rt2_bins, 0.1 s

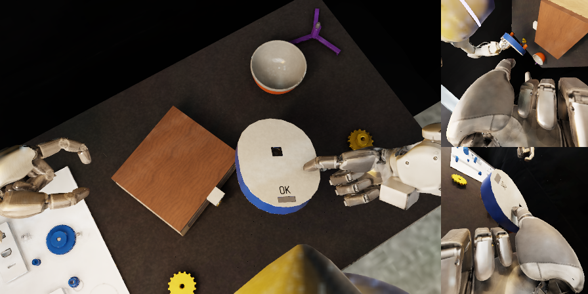R 311 -202 181, 37 93 -7, 10 3 99, 32, tips -44 -73 196, -42 -116 199, -22 -78 99, -2 -81 93, 16 -87 81. L 465 135 293, -43 -69 -58, 90 -40 -18, 40, tips -46 72 192, -45 126 198, -20 79 100, 0 81 94, 18 85 83. Camera 222 31 955, 26 -15 -95, -50 -86 0

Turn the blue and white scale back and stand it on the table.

0 126 127 124 125 126 131 255 128 128 128 128 128 128 128 128 128 128 128 128 128 128 128 128 129 128 132 124 126 149 128 128 128 128 128 128 128 128 128 128 128 128 128 128 128
